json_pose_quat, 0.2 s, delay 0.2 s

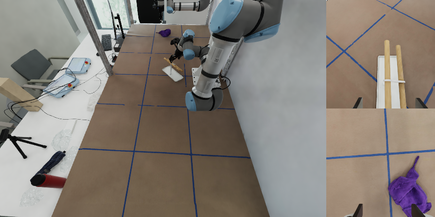R 485 -791 192, -2 8 -100, -7 -99 -7, 88. L 324 19 194, 26 -33 -91, -78 -63 0, 87. Camera 380 1056 917, 3 -57 -82, -100 -4 -1
{"right": {"position": [0.485, -0.791, 0.192], "rotation": [0.037, -0.999, 0.037, 0.010], "gripper": 0.088}, "left": {"position": [0.324, 0.019, 0.194], "rotation": [0.093, 0.881, -0.422, 0.194], "gripper": 0.087}}

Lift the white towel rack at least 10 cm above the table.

{"left": {"position": [0.322, 0.020, 0.175], "gripper": 0.076}}
